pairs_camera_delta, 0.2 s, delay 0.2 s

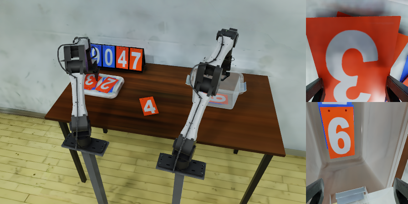R 359 -153 1279, 13 55 83, 21 -83 52, 86. L -376 -139 1485, 1 74 68, 100 2 -3, 75. Camera 943, 0 -74 -68

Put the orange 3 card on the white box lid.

R: position x=-3 y=+0 z=-1 rotation rx=+0.0 ry=+0.1 rz=+0.4 grip=+2 | L: position x=+0 y=+2 z=-1 rotation rx=-0.7 ry=+0.2 rz=+0.1 grip=-1
